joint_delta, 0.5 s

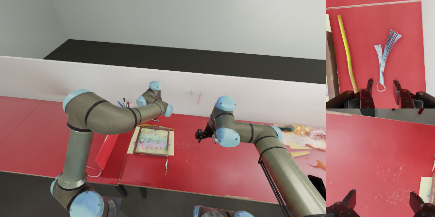R joints 88 -106 120 -105 -91 -7, 368 -200 222, 1 0 -100, -11 99 0, 87. L joints 62 -56 89 -123 -91 70, 649 130 47, 0 0 -100, 99 -11 0, 35. Camera -68 26 943, 67 4 -74, 10 -99 3

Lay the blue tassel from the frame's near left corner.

R500500500500500500501 L500525513462501496499
